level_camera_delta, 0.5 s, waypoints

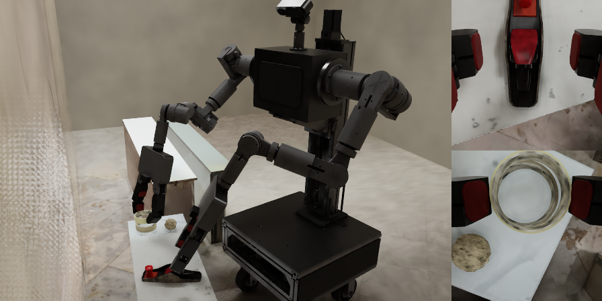R -331 821 1447, -21 96 -17, -64 0 77, 62. L -155 782 1123, -50 87 1, 6 2 100, 106. Base. Camera 1357, 0 34 94, 100 0 0

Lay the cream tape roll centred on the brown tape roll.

R498500501500500500544 L500500500
